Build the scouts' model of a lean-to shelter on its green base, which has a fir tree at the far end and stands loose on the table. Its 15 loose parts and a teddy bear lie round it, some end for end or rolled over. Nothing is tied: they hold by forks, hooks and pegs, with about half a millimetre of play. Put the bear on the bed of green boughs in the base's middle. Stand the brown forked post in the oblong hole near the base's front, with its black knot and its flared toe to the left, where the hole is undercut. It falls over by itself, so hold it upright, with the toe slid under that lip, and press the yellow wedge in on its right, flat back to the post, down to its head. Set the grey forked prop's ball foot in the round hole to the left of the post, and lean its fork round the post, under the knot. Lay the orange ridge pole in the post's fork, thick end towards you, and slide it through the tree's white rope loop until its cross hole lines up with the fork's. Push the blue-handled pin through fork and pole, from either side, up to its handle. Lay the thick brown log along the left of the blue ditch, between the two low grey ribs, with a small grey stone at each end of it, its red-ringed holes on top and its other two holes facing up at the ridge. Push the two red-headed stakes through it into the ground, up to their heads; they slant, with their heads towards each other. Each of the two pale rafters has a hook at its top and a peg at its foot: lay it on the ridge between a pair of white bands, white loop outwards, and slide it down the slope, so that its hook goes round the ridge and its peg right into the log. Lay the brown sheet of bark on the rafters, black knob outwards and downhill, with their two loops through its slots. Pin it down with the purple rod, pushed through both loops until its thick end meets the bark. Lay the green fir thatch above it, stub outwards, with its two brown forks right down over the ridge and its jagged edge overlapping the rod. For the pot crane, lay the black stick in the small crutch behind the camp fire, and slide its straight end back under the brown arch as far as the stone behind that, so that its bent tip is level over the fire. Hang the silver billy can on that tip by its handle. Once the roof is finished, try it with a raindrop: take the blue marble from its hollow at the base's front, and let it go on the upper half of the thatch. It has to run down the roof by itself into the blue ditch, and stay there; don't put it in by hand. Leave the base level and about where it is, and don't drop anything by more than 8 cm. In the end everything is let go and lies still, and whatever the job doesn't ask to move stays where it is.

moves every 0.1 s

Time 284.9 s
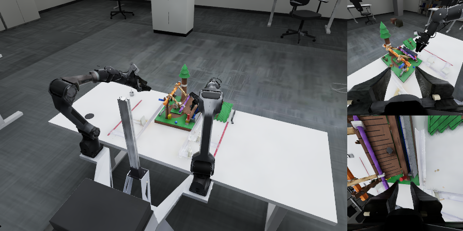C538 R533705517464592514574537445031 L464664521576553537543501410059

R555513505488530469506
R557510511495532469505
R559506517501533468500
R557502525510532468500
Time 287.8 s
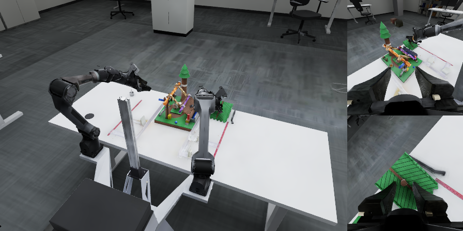C538 R574716543550577538532524408041 L464664521576553537543501410059

R504505506
R504505505
R503503504
R503503503
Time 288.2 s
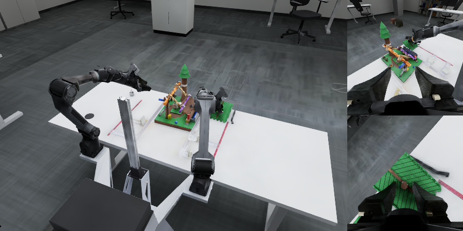C538 R575718544550577538532525408041 L464664521576553537543501410059

R503504503
R503503503499499499482
R502501502499499499482
R501499501499499499490
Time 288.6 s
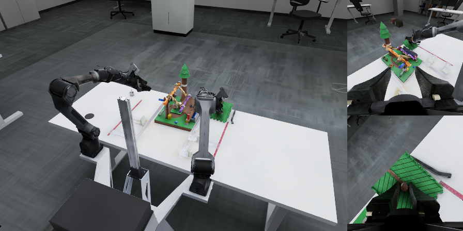C538 R575719545550577538532524408024 L464664521576553537543501410059

hold
hold
hold
R500499500499500500477
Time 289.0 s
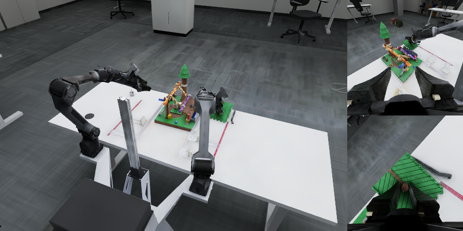C538 R575719546551577539533524409019 L464664521576553537543501410059

R500500499500500500477
R500500499500500501487
R500500499500500501487
R500500499500500500487
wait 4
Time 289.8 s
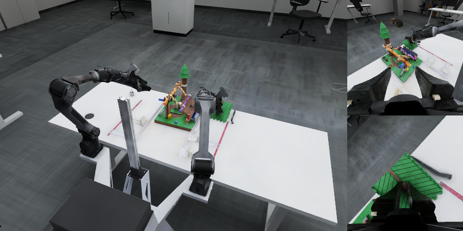C538 R575719546550577539533524409015 L464664521576553537543501410059

R500489498
R500478498500501501490
R495464490495496503490
R491452482491492505490
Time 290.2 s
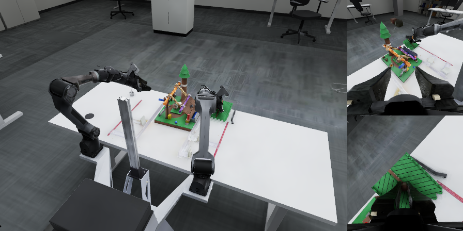C538 R574714543547580537534521409015 L464664521576553537543501410059

R481444471488482509490
R471444462486474512490
R459446460489466513490
R451447462493462514490
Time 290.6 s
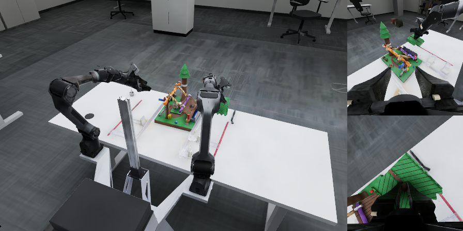C538 R566696531526590535556516418015 L464664521576553537543501410059

R445454472498459513490
R443461480502457513490
R443474493505456513490
R443484501508456513490
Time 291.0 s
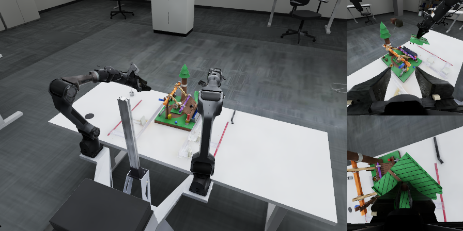C538 R549685525493592540583527452015 L464664521576553537543501410059

R445491512512457512490
R446493518516458512490
R451495527521461512490
R455496532525463513490
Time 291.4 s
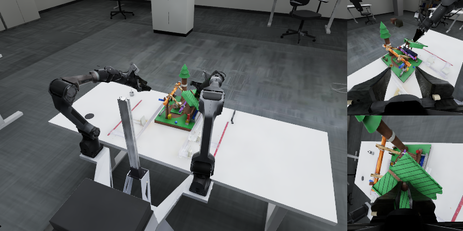C538 R533685531461581543590544498015 L464664521576553537543501410059

R463491535529469512490
R470486536532473511490
R478484531530480509490
R483484527527485508490
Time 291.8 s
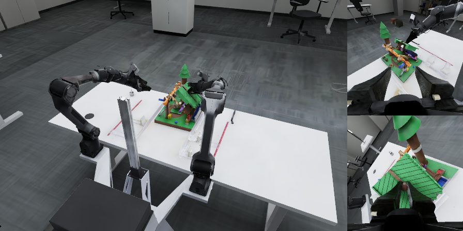C538 R525685542440562551580548535015 L464664521576553537543501410059

R484491519519491506490
R482498515512495504490
R484499510507497502490
R486500507504498501490
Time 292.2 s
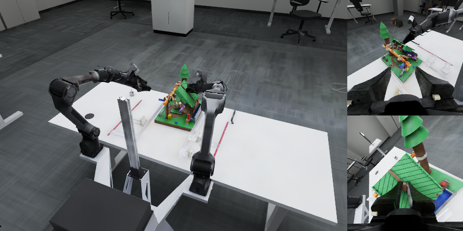C538 R522685545436553555576546545015 L464664521576553537543501410059

R489498505503499501490
R492497504
R494496503
R495496503
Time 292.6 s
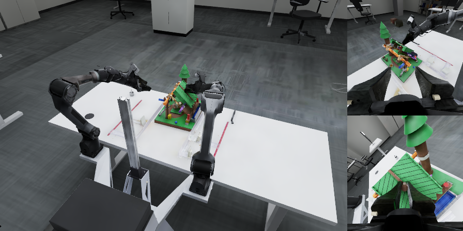C538 R521686546435553555576546546015 L464664521576553537543501410059

R495495503
R495495503
R495496503
R497497502
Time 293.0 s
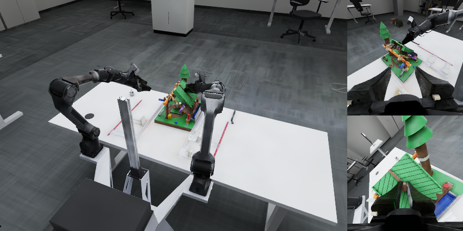C538 R520685546435552555576546546015 L464664521576553537543501410059

R498498502
R499498501
hold
hold
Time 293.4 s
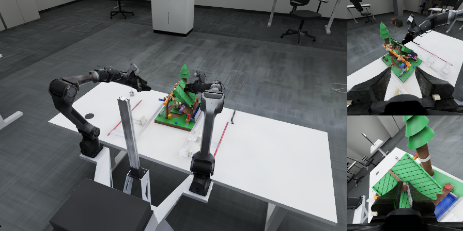C538 R520685546435552555576546547015 L464664521576553537543501410059

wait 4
R499502500
R498504501
R497506502
R496508502
R494509502
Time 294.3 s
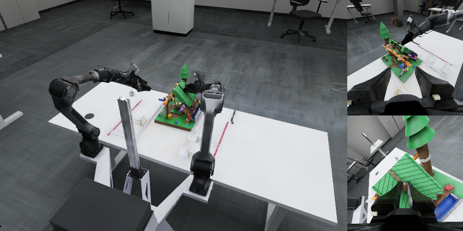C538 R519686547435551556576545547015 L464664521576553537543501410059

R494509502
R496507501
R495508501
R494508501
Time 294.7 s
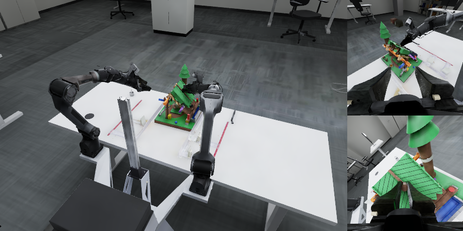C538 R517687548435551556576545547015 L464664521576553537543501410059

R496507500
R496508500
R495508501
R496508500
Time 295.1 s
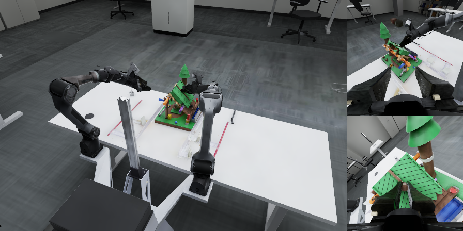C538 R516688549435551556576545547015 L464664521576553537543501410059

R497507499
R498504498
R498504498
R498504498
R499503499
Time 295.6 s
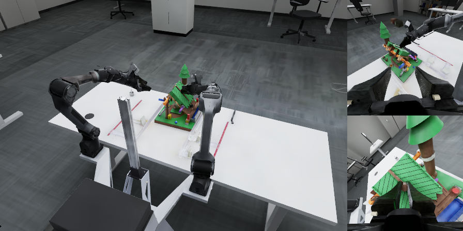C538 R515689549435551556576545547015 L464664521576553537543501410059

R500502499
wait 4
R500500500500500500514
R500499500
R500499499500500500515
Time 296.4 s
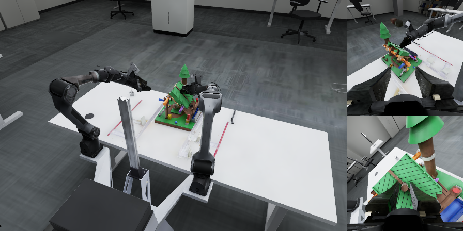C538 R515689549435551556576546547028 L464664521576553537543501410059

R501499499500500500505
R509494493
R517488487
R526487482499501499500
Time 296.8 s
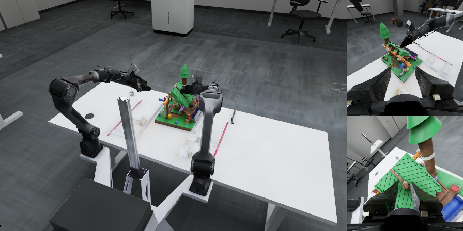C538 R517688547435551556576546546031 L464664521576553537543501410059

R534488479497501497500
R542510484489504493500
R547530489481507490500
R560546493475513486500
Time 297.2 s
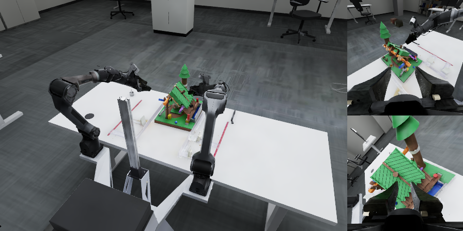C538 R530690542442562553582544537031 L464664521576553537543501410059

R571553495473518482500
R583552495475523480500
R590548495477526479500
R595539494481528478500
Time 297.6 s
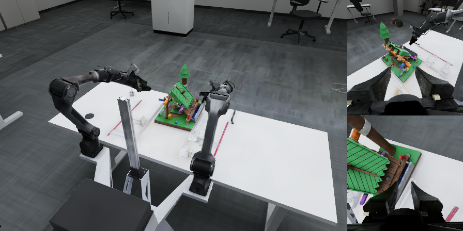C538 R553706540468585541595532507031 L464664521576553537543501410059

R597532493484529478500
R596523492488529478505
R594516492491529478505
R578510494495524481500
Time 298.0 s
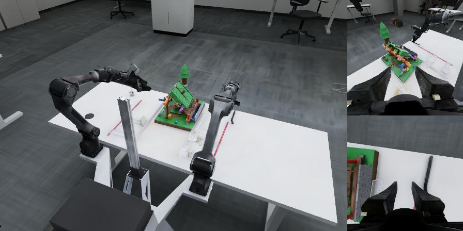C538 R581714537500595533597508476035 L464664521576553537543501410059

R562506497498519483500
R542510501499512489500
R530514504500508493500
R522513503501505496500
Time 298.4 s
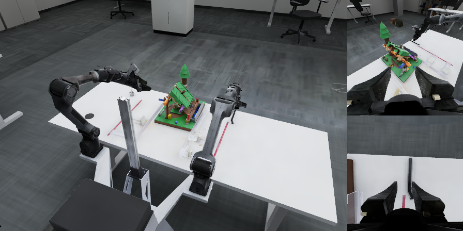C538 R592718537514595529594497465035 L464664521576553537543501410059

R518510502501504498500
R515503501502503498500
R512499501502503498500
R510498501502502498500
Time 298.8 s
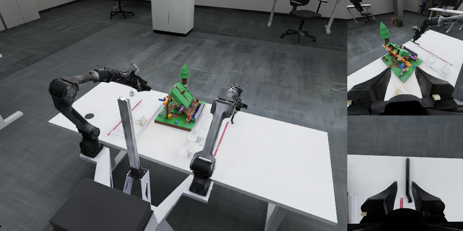C538 R594720537515594529593496464035 L464664521576553537543501410059

R509498500501502498500
R509498500
R509499500
R508498500
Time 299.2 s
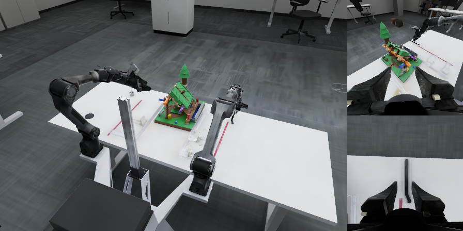C538 R595720537516594529593496463035 L464664521576553537543501410059

R506499500
R503500500
hold
hold
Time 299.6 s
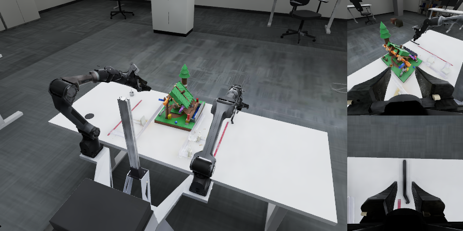C538 R596720537517594530593495462035 L464664521576553537543501410059

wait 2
R500508503
R501514505
R502517506
R501515506500500501500
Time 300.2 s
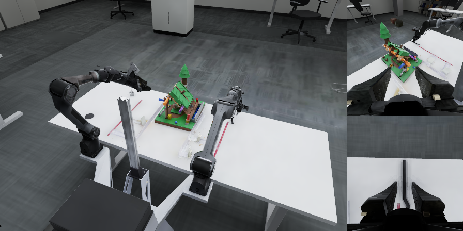C538 R597724538517594529592495462035 L464664521576553537543501410059

R501512505
R500509505
R500507504
R500507504
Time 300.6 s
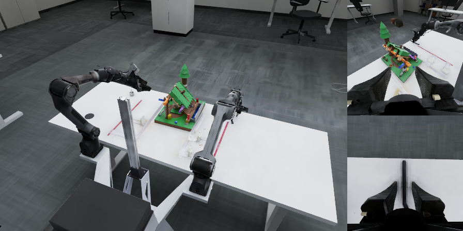C538 R597728539517594529592495462035 L464664521576553537543501410059

R500505503
R499504503
R499504503
R499503503501500500482
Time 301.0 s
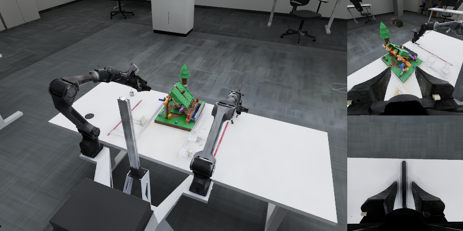C538 R598730540517594529592495462031 L464664521576553537543501410059

R499501502501500500482
R498500502501500500490
R498500501
R498501500
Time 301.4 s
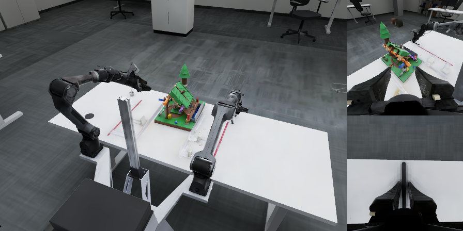C538 R598730540518594530592495462018 L464664521576553537543501410059

R497501500
R497501500500500501483
R497501500500500501483
R498500500500500501492
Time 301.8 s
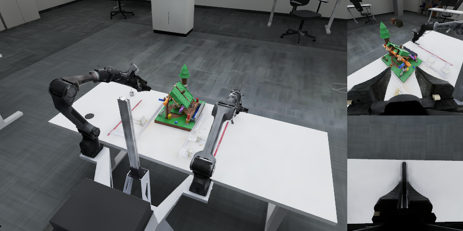C538 R598730540518594530592495462009 L464664521576553537543501410059

R498500500500500501493
R498500500500500500493
hold
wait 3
R499490499 L498507501496496502500
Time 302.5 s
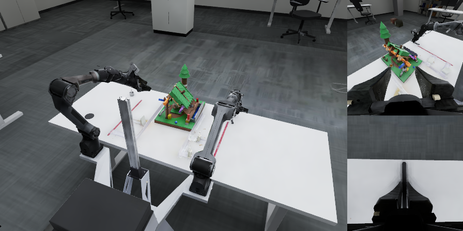C538 R598730540517594530592495462009 L464665521576553537543501410059

R498479499 L495514503492493504500
R486469500501499504492 L490522509487484506500
R474461502502497506492 L486528514484477508500
R452459503505496511492 L487526519485471505494
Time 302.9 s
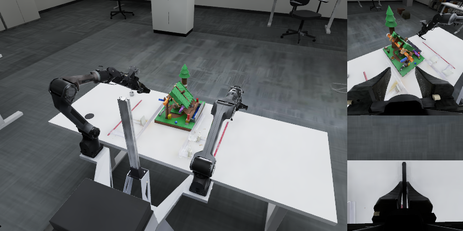C538 R593721540513594532592500461009 L461671523565564541558492419058

R434462502507495515492 L488520523488469501494
R423465497507495518492 L496510524492470495494
R420464495508496519492 L502505524494472491500
R422462491509497519492 L514499519496476484495
